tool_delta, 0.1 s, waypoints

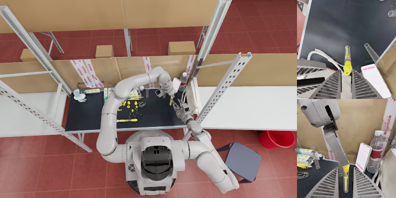R 220 1264 641, -27 42 86, 95 -1 31, 33. L 195 1267 698, 31 94 16, -47 1 88, 24. Camera 1453, 0 89 46, 100 0 0

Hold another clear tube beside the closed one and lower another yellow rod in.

R500500500500500501502 L537510475499501499502
